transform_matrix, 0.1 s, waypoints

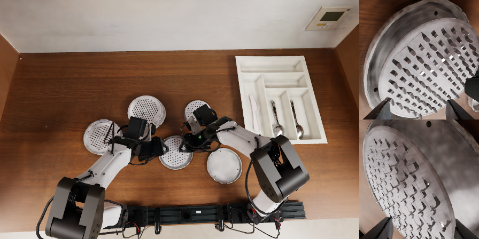R 243 0 48, -15 56 -81, 13 -80 -58, 42. L 235 90 63, 8 -57 -82, 18 -80 57, 42. Camera 35 45 931, 36 -3 -93, -3 -100 2
right matrix: 0.980 0.126 -0.154 0.243 0.192 -0.804 0.563 0.000 -0.053 -0.582 -0.812 0.048; gripper: 0.042
left matrix: 0.981 0.176 0.075 0.235 0.187 -0.800 -0.569 0.090 -0.040 0.573 -0.819 0.063; gripper: 0.042

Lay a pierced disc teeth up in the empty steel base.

right matrix: 0.985 0.128 -0.115 0.258 0.170 -0.829 0.533 -0.025 -0.027 -0.544 -0.838 0.044; gripper: 0.041
left matrix: 0.981 0.180 0.071 0.231 0.190 -0.821 -0.538 0.106 -0.038 0.542 -0.840 0.065
